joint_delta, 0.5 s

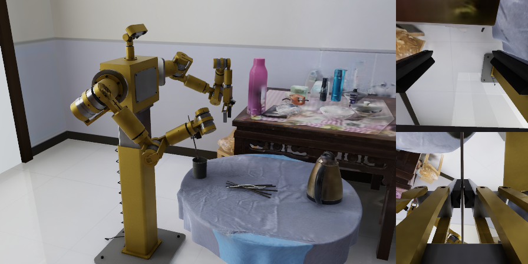R joints -55 92 95 -84 56 121 94, 297 13 238, -38 71 -60, -80 -58 -17, 5. L joints 34 48 -63 -114 -76 135 -69, 350 492 182, 1 0 -100, 1 -100 0, 91. Camera 945 -1673 920, -32 88 -34, 94 35 0

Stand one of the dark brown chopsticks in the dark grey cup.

R463468487597477421387495
